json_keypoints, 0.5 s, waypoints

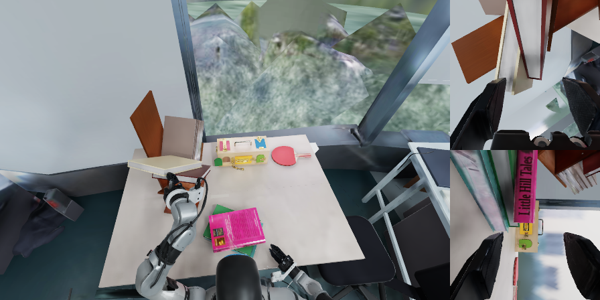R 201 -165 81, 79 61 -3, 2 2 100, 58. L 319 208 467, 81 46 -35, -50 25 -83, 55. Camera -43 20 1044, 65 0 -76, -4 -100 -3
{"right": {"points": [105.6, -237.9, 83.9, 200.1, -165.8, 41.7, 201.7, -164.3, 119.4]}, "left": {"points": [221.2, 152.4, 509.1, 299.8, 217.5, 435.6, 337.6, 198.6, 498.0]}}

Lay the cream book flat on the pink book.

{"right": {"points": [94.0, -303.5, 117.5, 189.5, -231.9, 76.6, 190.6, -231.3, 154.7]}, "left": {"points": [227.0, 148.3, 548.9, 308.2, 211.3, 476.7, 344.4, 191.7, 538.5]}}
